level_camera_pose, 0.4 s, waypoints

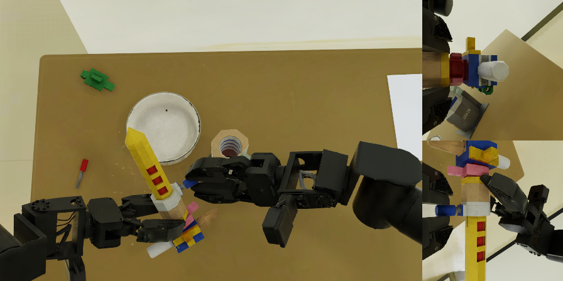R -29 951 187, -90 43 6, -33 -75 57, 16. L -68 991 131, 90 41 16, -41 66 63, 48. Camera 1156, 0 96 27, 100 0 0
R493738297410543506467425557016 L483748283590541516459566563048

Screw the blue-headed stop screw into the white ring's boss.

R492738296410544504466426558000 L483748283590541516459566563004
